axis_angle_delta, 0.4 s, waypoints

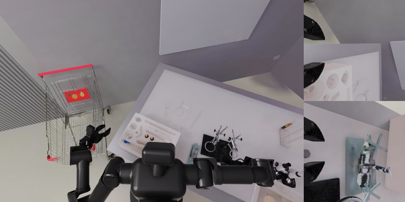R 148 -437 86, 19 57 -80, 95 -31 0, 40. L 365 396 297, 75 -40 -52, -47 -88 1, 45. Camera -127 19 1478, 53 2 -85, 2 -100 -1

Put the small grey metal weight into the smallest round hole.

right position: 0.0 -1.8 -5.1; rotation: -0.42 0.04 -0.91 2.1; gripper: 4.1
left position: 0.0 0.0 0.0; gripper: 4.6
